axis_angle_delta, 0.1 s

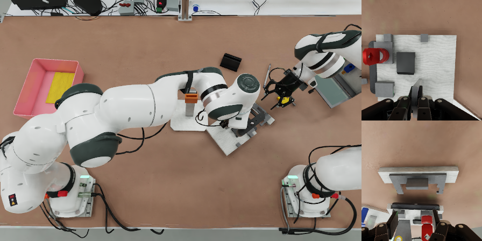R 346 -382 101, -41 55 -73, -76 -65 -6, 58. L 237 -190 128, 0 -6 -100, -60 80 -5, 9. Camera -96 30 1036, 36 0 -93, 0 -100 0

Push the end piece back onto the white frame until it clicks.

right position: 0.5 -0.5 -1.2; rotation: -0.69 0.52 0.51 2.7; gripper: 5.8
left position: -0.8 -0.7 -2.2; rotation: 0.05 0.94 -0.33 1.5; gripper: 0.0
